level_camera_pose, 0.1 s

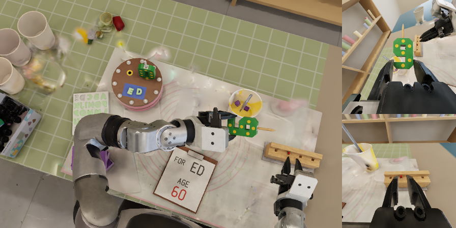R 298 842 100, 23 39 89, 97 1 -26, 17. L 136 743 168, 89 42 18, -3 45 -89, 40. Camera 924, 0 97 25, 100 0 0
R575711275523539589597501474017 L534686292589542518497545411040

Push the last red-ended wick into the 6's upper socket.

R574711275523540589597501475018 L534686292589542518497545411000
